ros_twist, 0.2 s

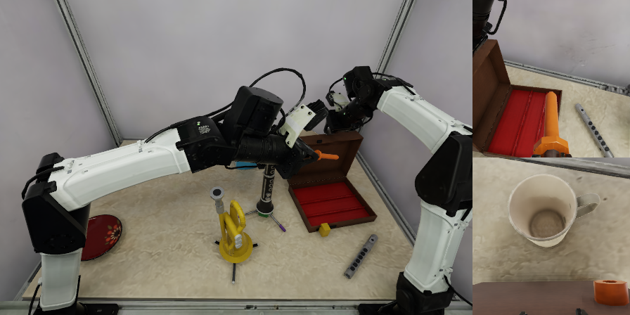R 488 -318 237, 56 11 -82, 19 -98 0, 30. L 208 -153 352, 32 -87 -38, -94 -35 0, 9. Camera -170 7 659, 77 0 -64, 0 -100 0

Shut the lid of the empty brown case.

right_twist: {linear: {x: -0.126, y: -0.015, z: 0.008}, angular: {x: -0.02, y: 0.08, z: 0.04}}
right_gripper: {position: 0.028}
left_twist: {linear: {x: 0.000, y: 0.000, z: 0.000}, angular: {x: 0.00, y: 0.00, z: 0.00}}
left_gripper: {position: 0.003}
